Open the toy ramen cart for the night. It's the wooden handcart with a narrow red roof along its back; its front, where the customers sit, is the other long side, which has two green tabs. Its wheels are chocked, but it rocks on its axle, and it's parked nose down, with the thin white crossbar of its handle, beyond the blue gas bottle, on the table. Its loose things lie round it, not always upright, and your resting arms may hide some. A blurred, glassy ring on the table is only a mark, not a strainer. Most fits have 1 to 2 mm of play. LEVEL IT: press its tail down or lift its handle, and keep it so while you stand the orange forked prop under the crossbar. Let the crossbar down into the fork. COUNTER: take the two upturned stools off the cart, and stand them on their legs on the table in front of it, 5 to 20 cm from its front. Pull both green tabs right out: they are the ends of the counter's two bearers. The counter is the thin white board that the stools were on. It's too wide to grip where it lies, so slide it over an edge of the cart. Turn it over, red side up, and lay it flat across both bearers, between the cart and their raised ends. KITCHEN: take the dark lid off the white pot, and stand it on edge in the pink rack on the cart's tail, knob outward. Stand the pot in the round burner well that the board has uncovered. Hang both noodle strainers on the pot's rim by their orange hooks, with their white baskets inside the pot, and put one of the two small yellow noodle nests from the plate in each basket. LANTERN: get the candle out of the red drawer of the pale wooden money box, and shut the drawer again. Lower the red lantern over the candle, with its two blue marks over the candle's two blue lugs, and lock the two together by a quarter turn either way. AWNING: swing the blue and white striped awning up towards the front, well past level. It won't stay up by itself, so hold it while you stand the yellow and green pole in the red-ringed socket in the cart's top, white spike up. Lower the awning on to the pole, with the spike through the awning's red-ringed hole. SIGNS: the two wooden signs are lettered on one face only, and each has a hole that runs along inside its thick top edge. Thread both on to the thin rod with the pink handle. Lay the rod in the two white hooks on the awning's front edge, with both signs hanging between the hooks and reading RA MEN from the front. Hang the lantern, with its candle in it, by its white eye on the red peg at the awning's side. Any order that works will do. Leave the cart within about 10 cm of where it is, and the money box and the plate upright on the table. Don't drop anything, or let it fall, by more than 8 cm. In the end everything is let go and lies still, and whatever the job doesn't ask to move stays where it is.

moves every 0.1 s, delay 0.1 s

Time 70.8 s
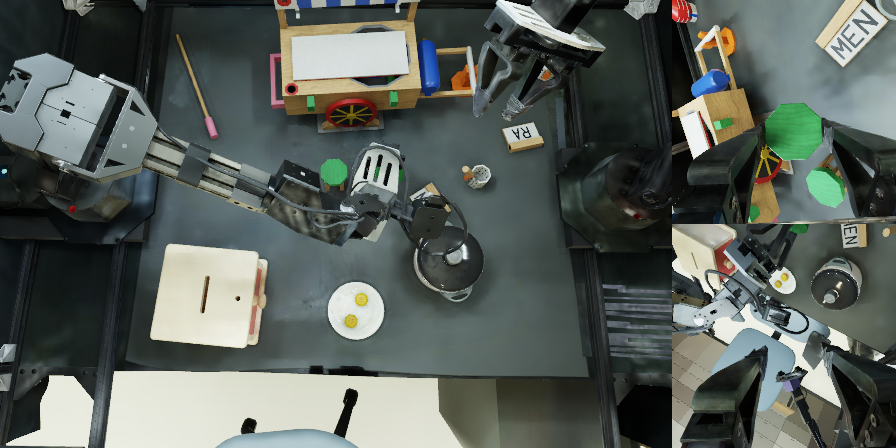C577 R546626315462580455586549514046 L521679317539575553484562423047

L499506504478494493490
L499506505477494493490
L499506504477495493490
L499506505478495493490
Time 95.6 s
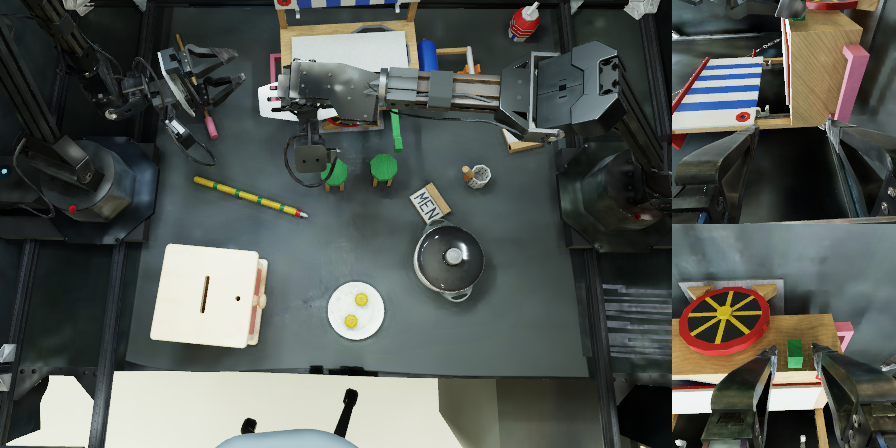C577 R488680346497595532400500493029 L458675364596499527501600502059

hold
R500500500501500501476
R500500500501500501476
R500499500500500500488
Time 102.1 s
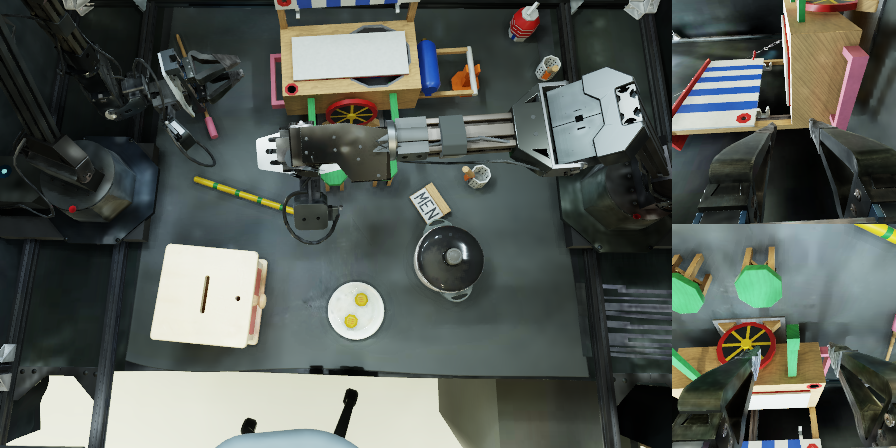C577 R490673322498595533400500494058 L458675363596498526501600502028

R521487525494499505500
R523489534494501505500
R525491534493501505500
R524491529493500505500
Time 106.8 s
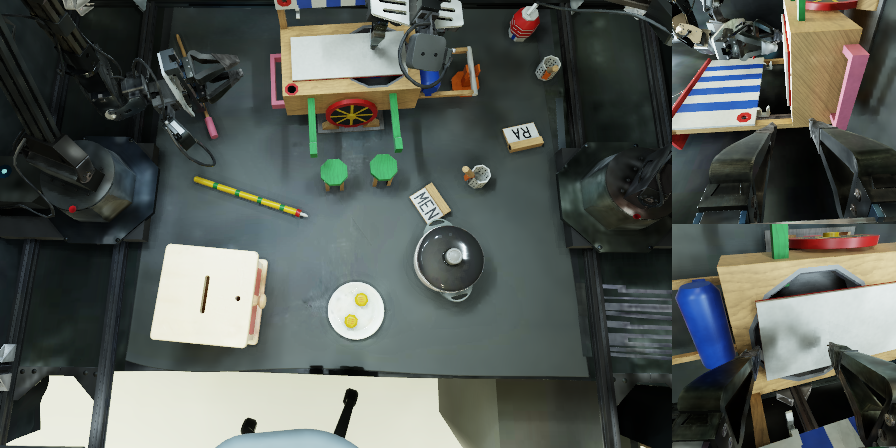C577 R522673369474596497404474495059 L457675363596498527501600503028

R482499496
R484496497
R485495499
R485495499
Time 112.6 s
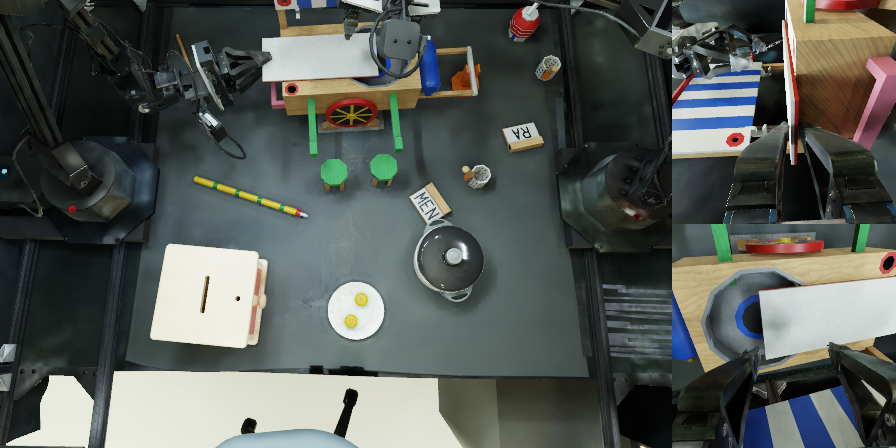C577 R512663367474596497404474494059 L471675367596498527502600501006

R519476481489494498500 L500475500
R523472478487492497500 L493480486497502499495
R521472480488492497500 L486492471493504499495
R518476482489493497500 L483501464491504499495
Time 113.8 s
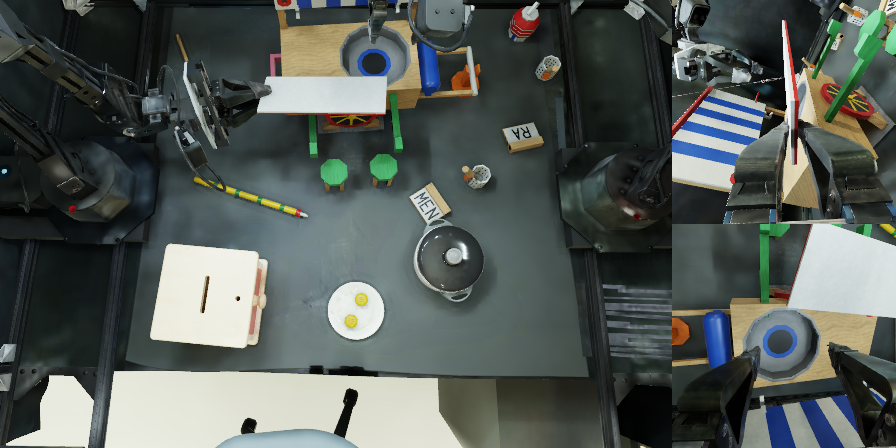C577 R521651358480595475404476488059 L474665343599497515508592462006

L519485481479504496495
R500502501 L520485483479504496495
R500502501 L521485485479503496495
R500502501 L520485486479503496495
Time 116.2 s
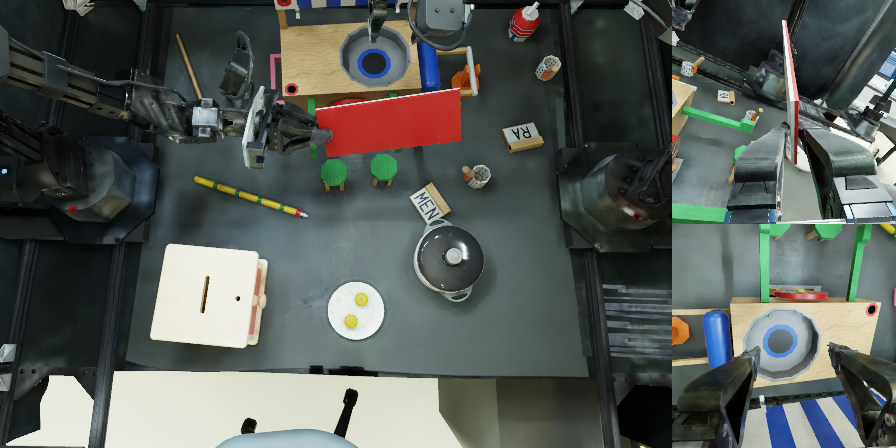C577 R521651358480595475404476488059 L498655321600499495495446416006

L500500508481502499495
L499500510480502499495
L498502511480502499495
L497502511481502499495
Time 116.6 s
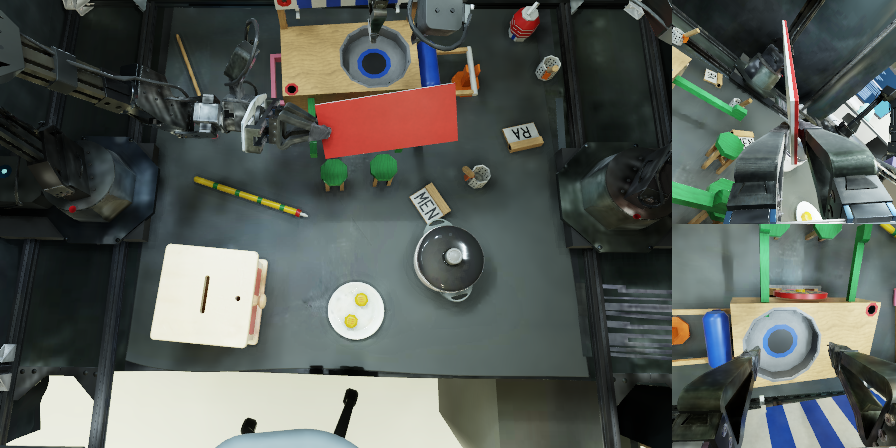C577 R521651358480595475404476488059 L497657323600499492494424435006

L495504511481502500495
L494505512481502500495
L492506512480502500495
L490508513480502501495
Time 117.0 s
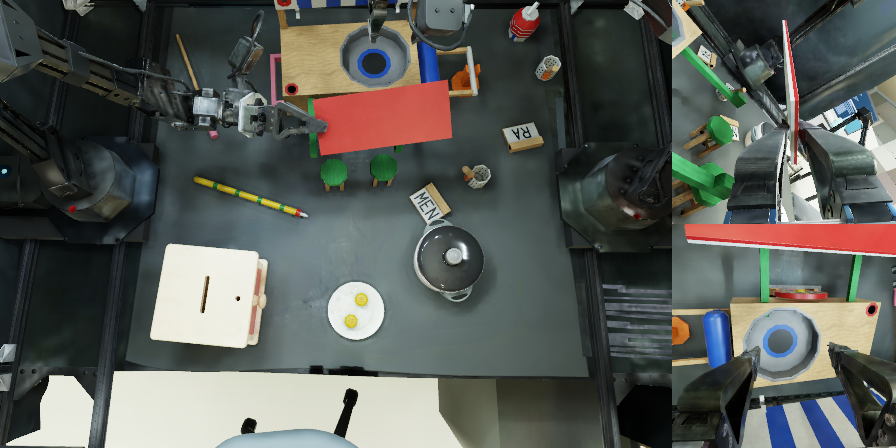C577 R521651358480595475404476488059 L496659325599498490494411455006

L488510513480502502495
L487511514481502502495
L486512514481502502495
L485512513481502502495
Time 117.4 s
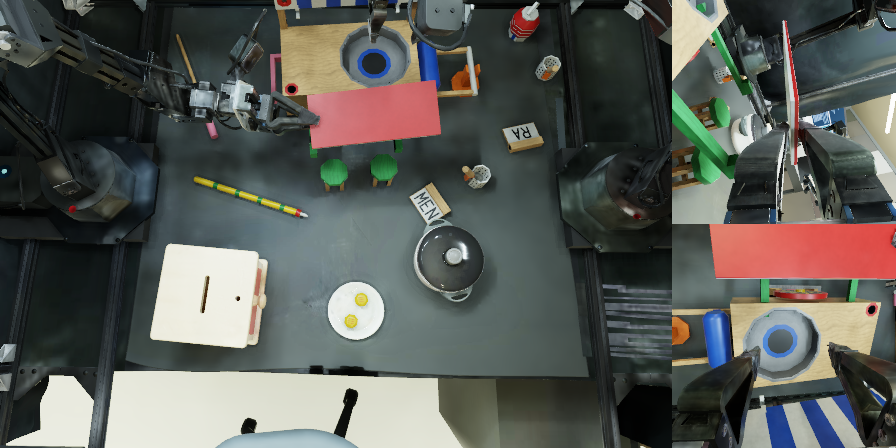C577 R521651358480595475404476488059 L493662330599498488496402481006

L486510512484501501495
L488508511487501501495
L490507508490501501495
L492506507493501501495
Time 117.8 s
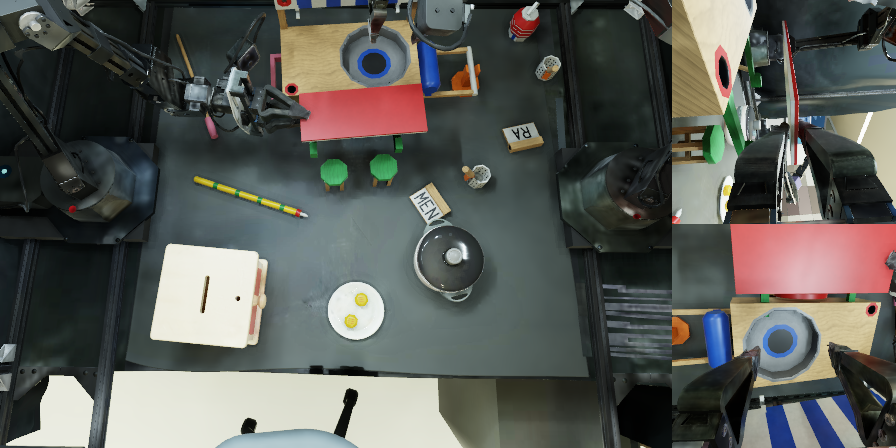C577 R521651358480595475404476488059 L488666333599498485499400504006

L493504507494500500495
L493503507494500500495
L493503506494500500495
L493503507495500500495
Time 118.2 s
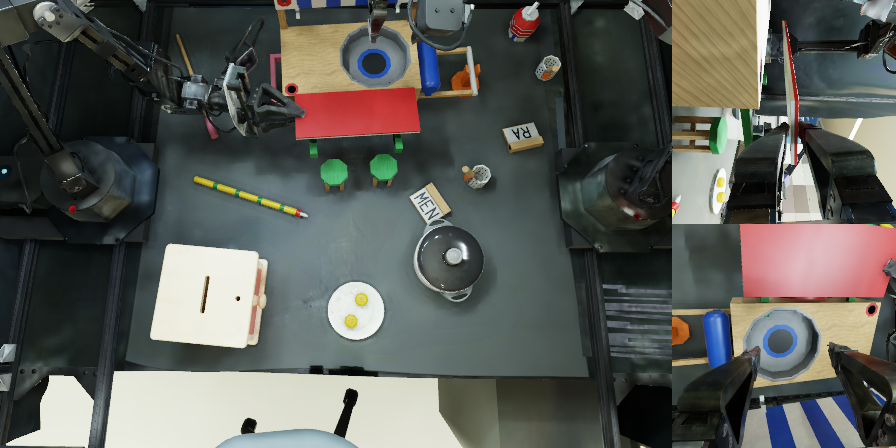C577 R521651358480595475404476488059 L486668335599498484500401513006

L495501506497500500495
L497500504
L499498504
L499498503
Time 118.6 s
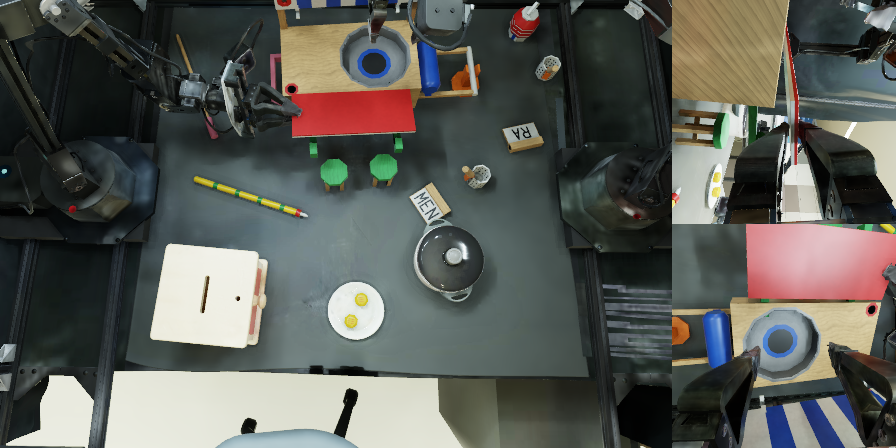C577 R521651358480595475404476488059 L485669336599499484501401517006

L499498504
L499498504
L499498503
L500498501
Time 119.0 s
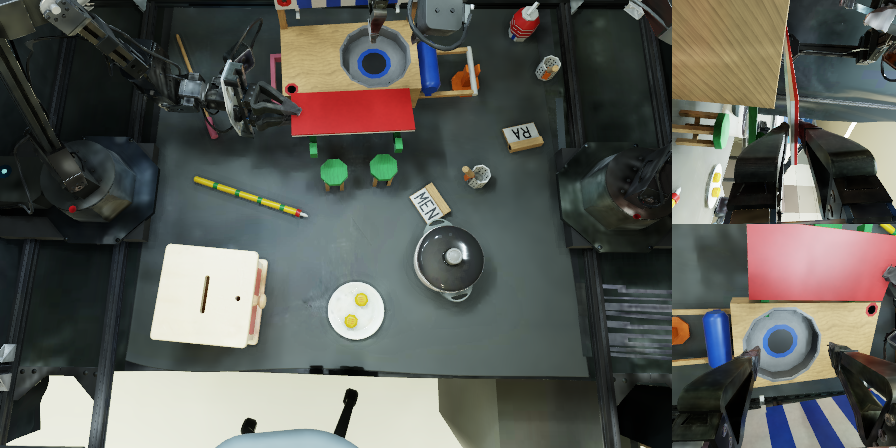C577 R521651358480595475404476488059 L485669336599498484501402517006

hold
hold
hold
L500503500
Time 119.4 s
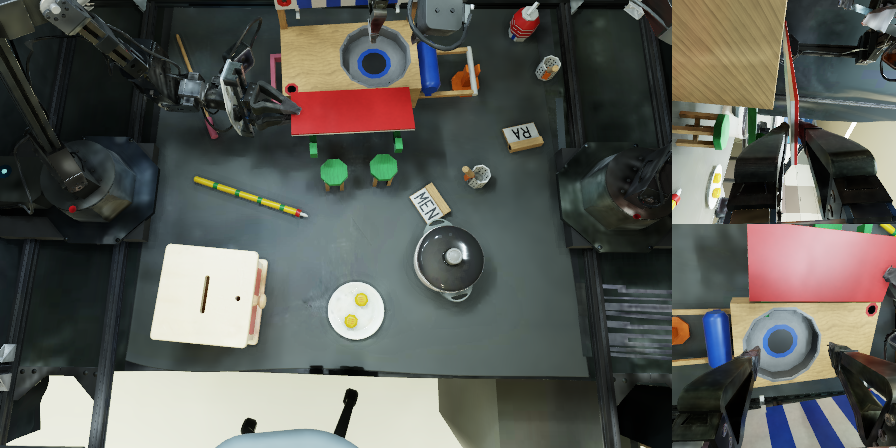C577 R521651358480595475404476488059 L485669336599498484501401517006

L500508500
L501513501
L501515501500499500495
L500511501
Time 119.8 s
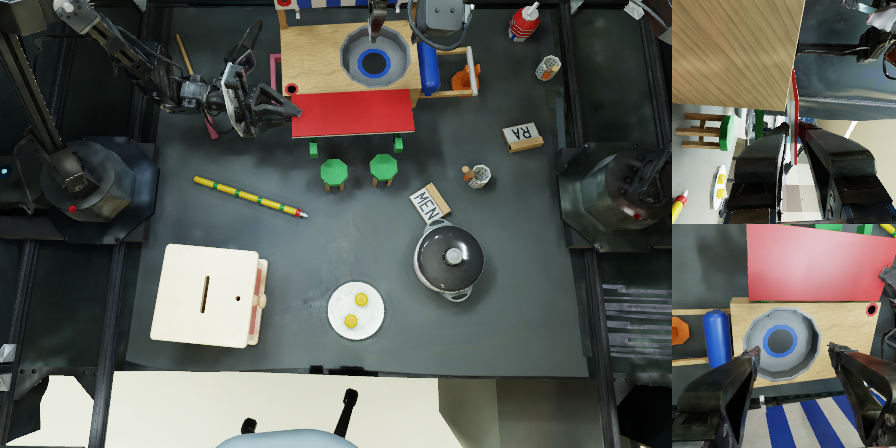C577 R521651358480595475404476488059 L485672337599498485500401515006

L500506501
L501503502
L500503503499499500495
L500503503
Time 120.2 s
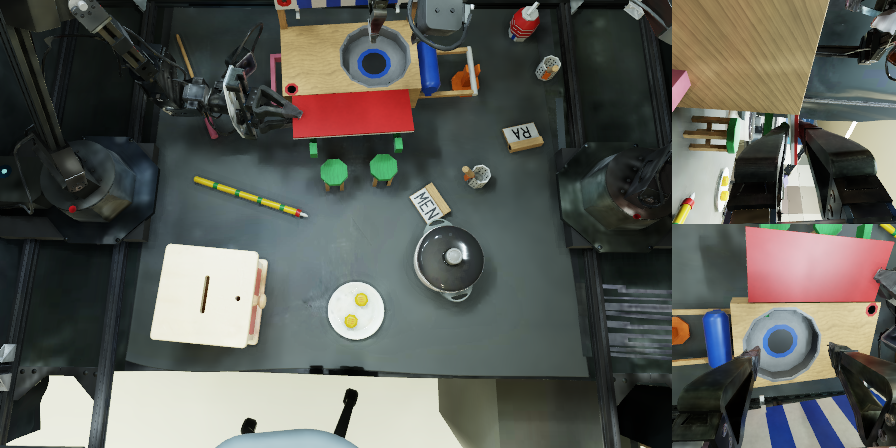C577 R521651358480595475404476488059 L485673337599497485499401515006

L500504502501499501495
L500506501503499501495
L500508501506499501495
L500508501508499502495
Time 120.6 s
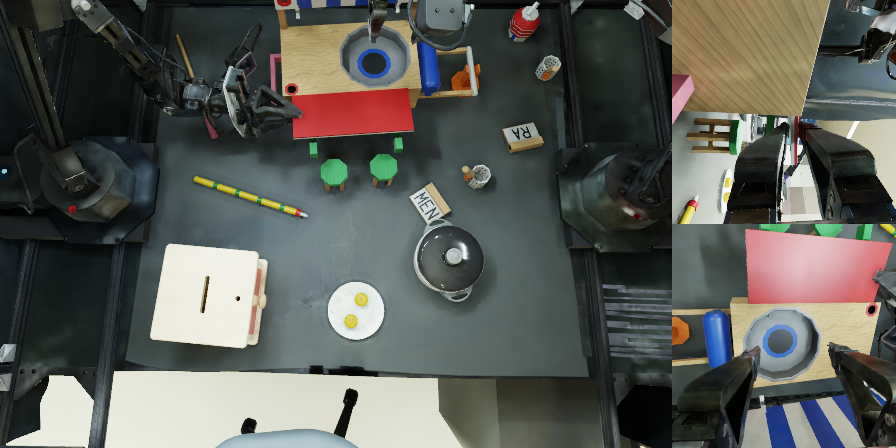C577 R521651358480595475404476488059 L485674337599497485499401511006

L500508501508499502495
L500508501507499502495
L500507501506500502495
L500507501505500502495
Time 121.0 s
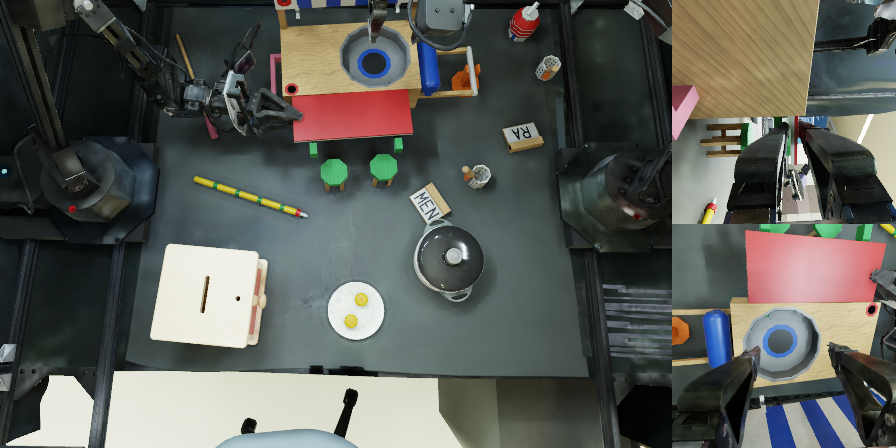C577 R521651358480595475404476488059 L485676337599500485500400501006

L500505501
L500504501
L500503501
L500503501
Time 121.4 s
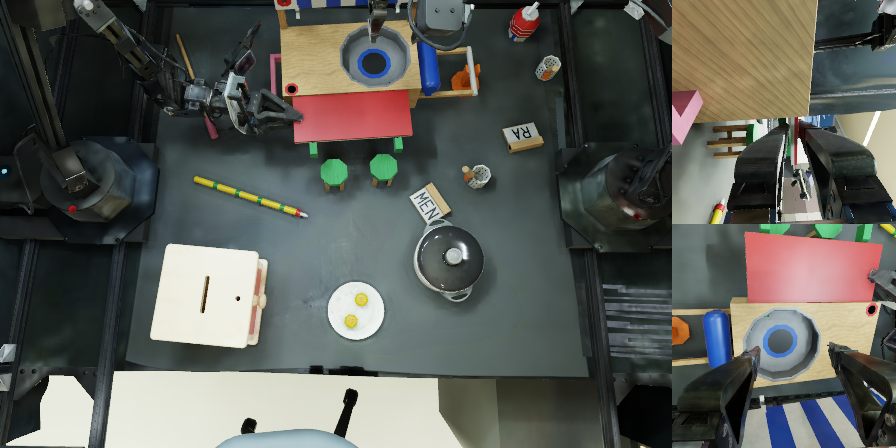C577 R521651358480595475404476488059 L485676337599501485500400498006

L500503501
L500503501
hold
hold
hold
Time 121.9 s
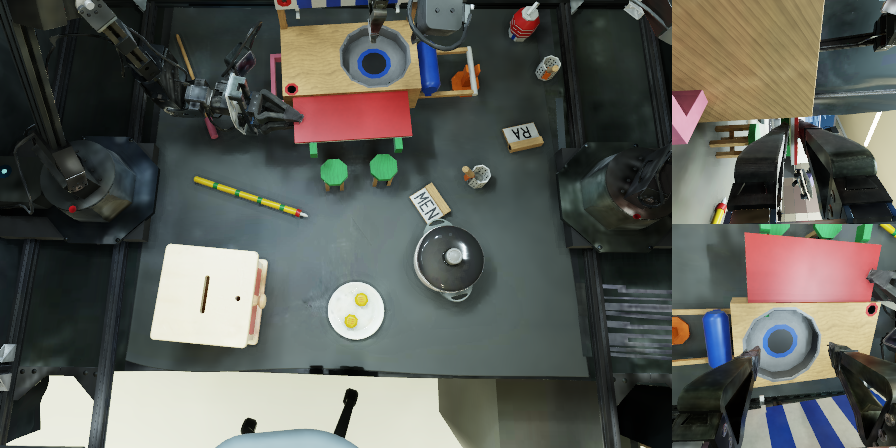C577 R521651358480595475404476488059 L485677337599501485501400498006

L500501500500500500516
L500501500500500500516
L500500500500500500512
hold
hold
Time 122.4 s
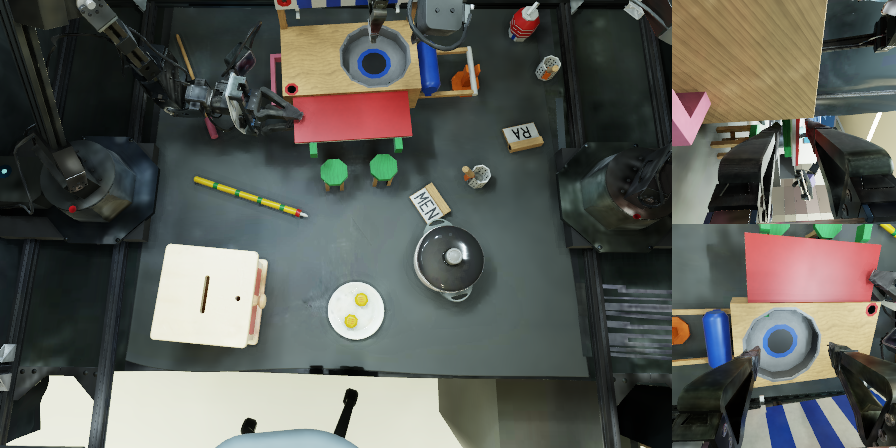C577 R521651358480595475404476488059 L485677338599501486501400498020

hold
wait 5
R510490500 L492500500500500500529
R521478500 L484500501500500500529
R528471500 L479500503500499500517
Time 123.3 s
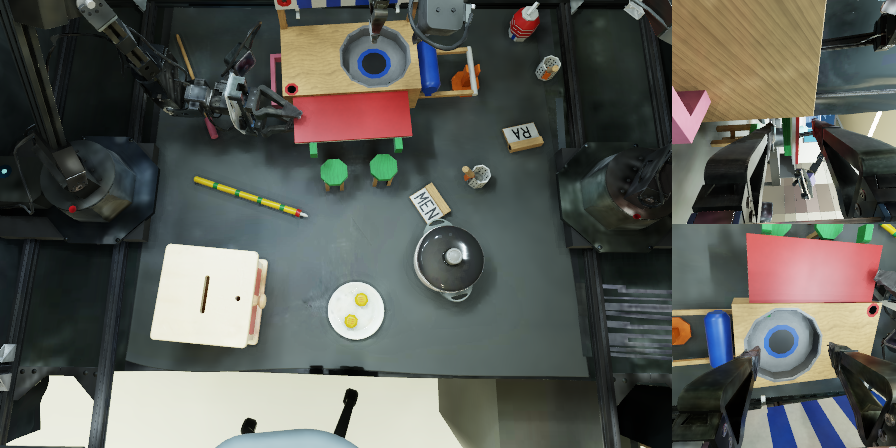C577 R524649358481595474403477488059 L483677338599501485501400498047

R531466500 L477500503
R531466499 L477499502
R530469498 L477500501
R520479498 L483490499505505498500
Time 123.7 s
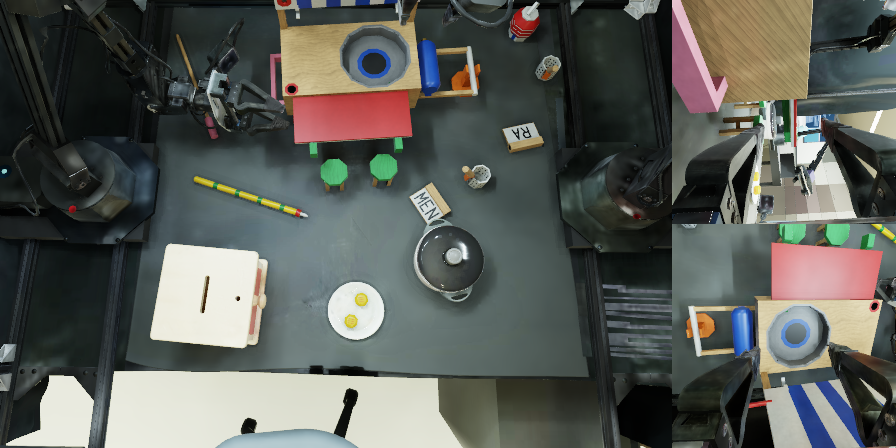C577 R533639358480595474404476488059 L476677339599501486501400498049

R510490498 L489482496511509496500
R504496498 L494478491516512494500
R502497498 L498477490518513493500
R502497498 L501477487518513493500
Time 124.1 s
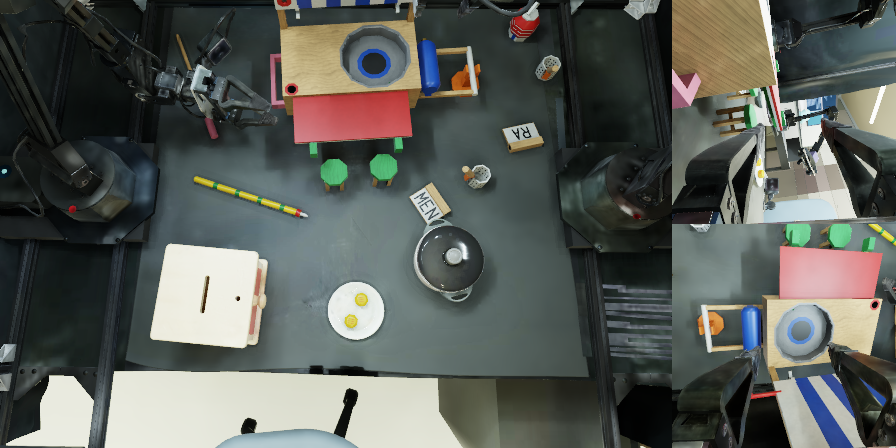C577 R535637358480595474404476488059 L473671337596498474494402483049

R502497498 L504478486518512493500
R502498498 L507480483518512494500
R501499498 L510481479518513494500
L514482476518514493500
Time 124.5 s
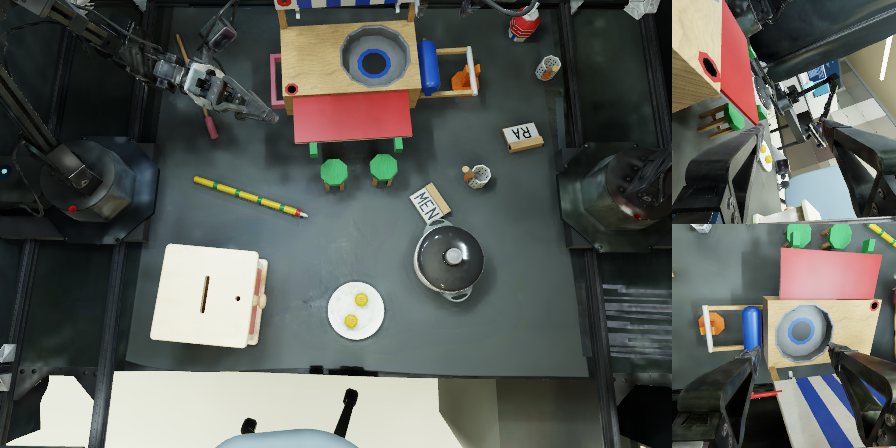C577 R536636358480595475404476488059 L474665332592498461484407467049

L516482475518514493500
L518484474518513493500
L520485473518513493500
L523487472518513493500
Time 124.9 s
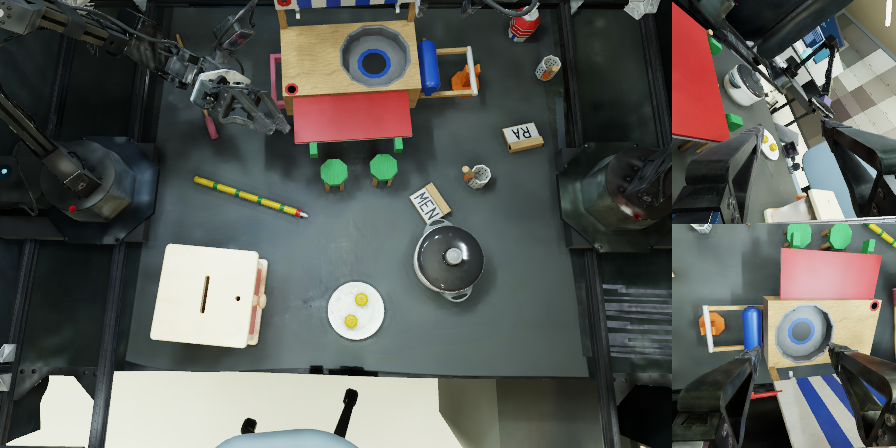C577 R536636358480595475404476488059 L479660322584501445469419451049

L525488473518513492500
L527490472518513492500
L529491472518512492500
L532493472518512492500
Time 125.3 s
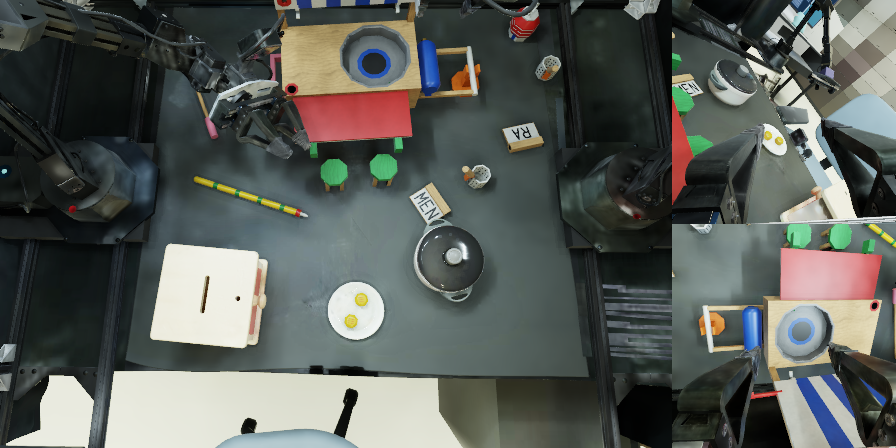C577 R536636358480595475404476488059 L488658313574508433454434441049

L534495473518512492500
L523497483511508495500
L524500484511508495500
L530502483513509495500
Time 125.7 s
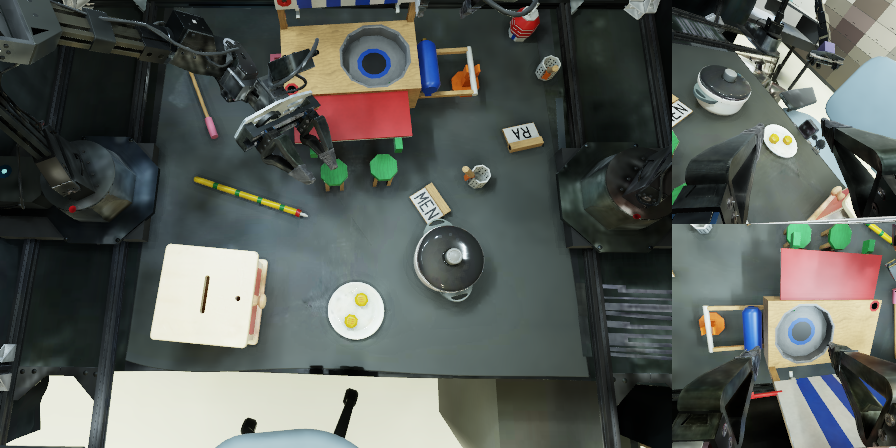C577 R536636358480595474404476488059 L496657305566515427442448437049

L525500484511507495500
L527502482511508495500
L533504484513509494500
L528503487510507495500
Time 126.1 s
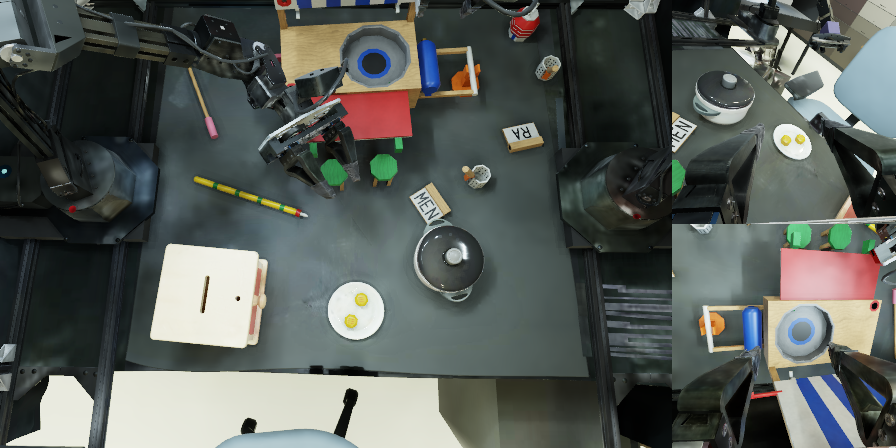C577 R536636358480595474404476488059 L504659301560522423435458437049

L529504485511508495500
L534507486512509494500
L531506487510508494500
L531507487510508494500
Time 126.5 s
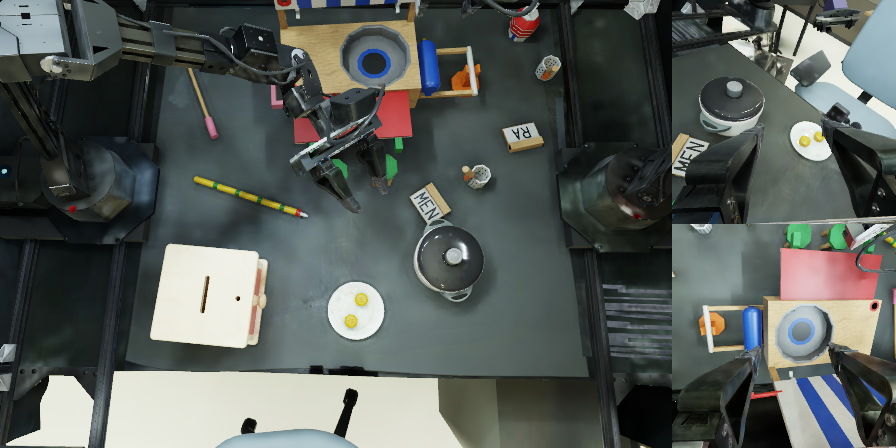C577 R536636358480595474404476488059 L515663295552530420425472440049

L535509489512508494500
L533508490511508495500
L534509490511508495500
L537511492511508494500
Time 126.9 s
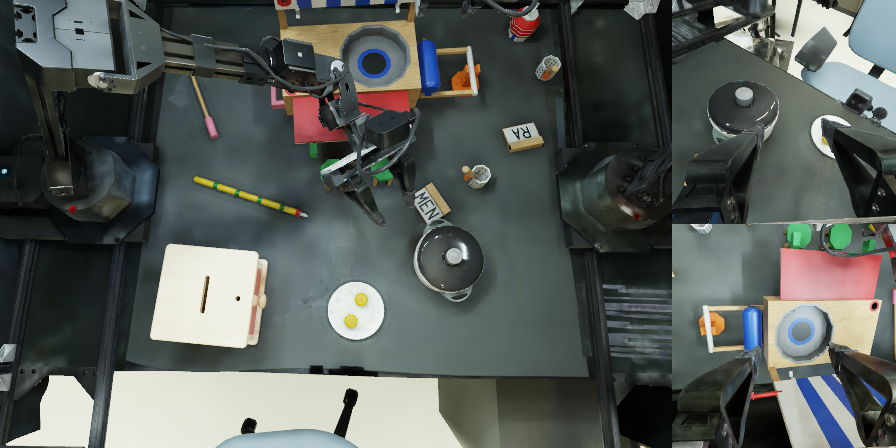C577 R536636358480595474404476488059 L524668293546538420419483445049

L536511493511507494500
L533510494509506495500
L529507496508505495500
L525505497506504496500
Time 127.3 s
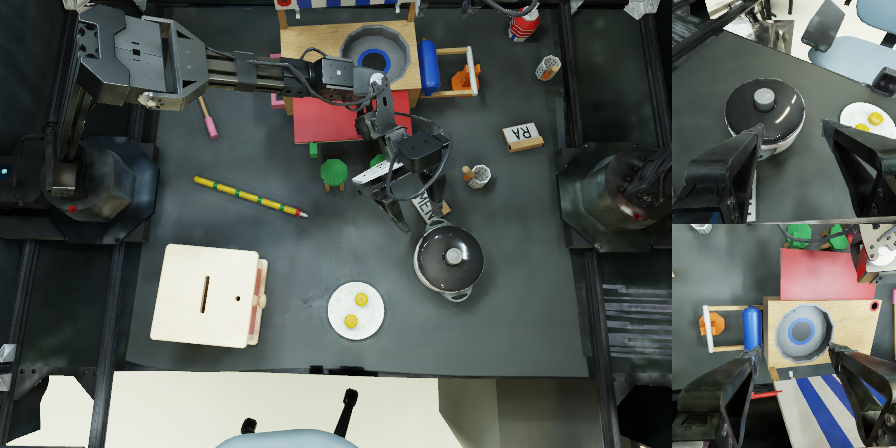C577 R536636358480595474404476488059 L535675292541546421413494451049

L521501497505504496500
L518499496504503497500
L516496497503502497500
L513495496502502497500
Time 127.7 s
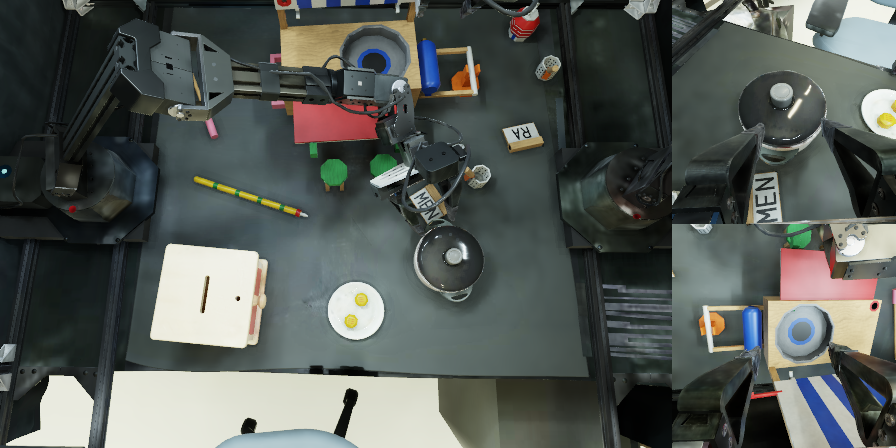C577 R536636358480595474404476488059 L541680292538551423411499455049

L509492495
L508490493
L508491491
L508492490
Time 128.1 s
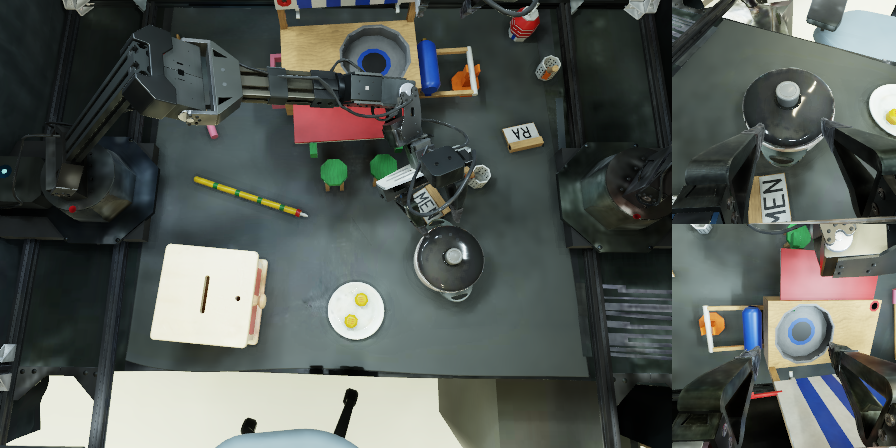C577 R536636358480595474404476488059 L543681291537552423410501457049

L508493489
L507490491
L506489494
L506487496
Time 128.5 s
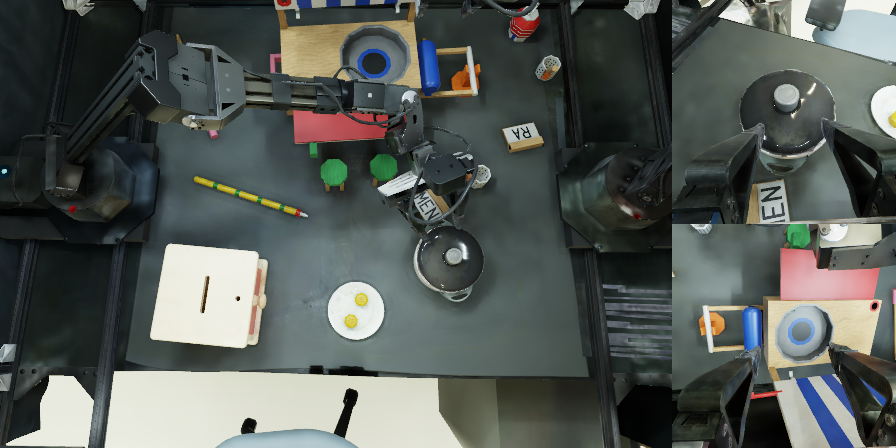C577 R536636358480595474404476488059 L543683289536552423409501458049

L506487497
L506487497
L504490497
L502493497
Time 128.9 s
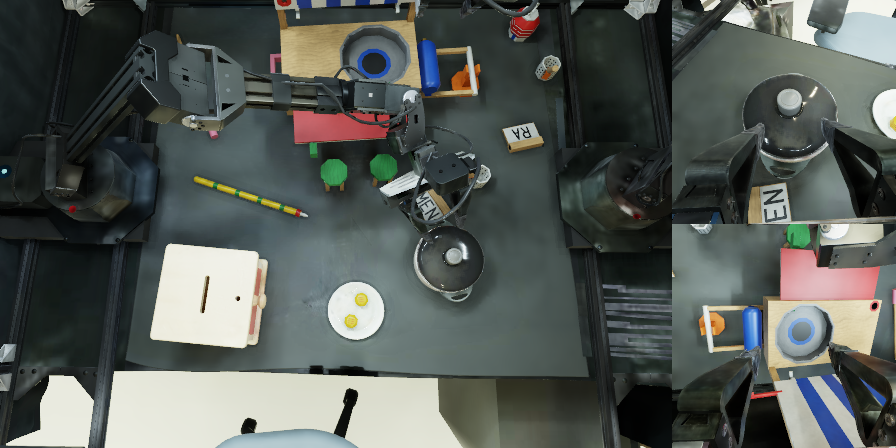C577 R536636358480595474404476488059 L544681289538551423410501457049

L501494498
L501494499
L501495500
L501495501
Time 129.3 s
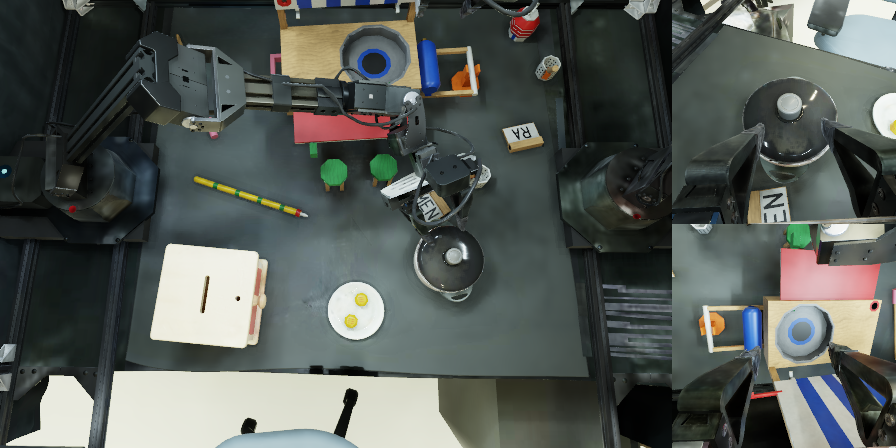C577 R536636358480595474404476488059 L544681288538551423410501457049

L501495501
L500497501
L500498501
hold
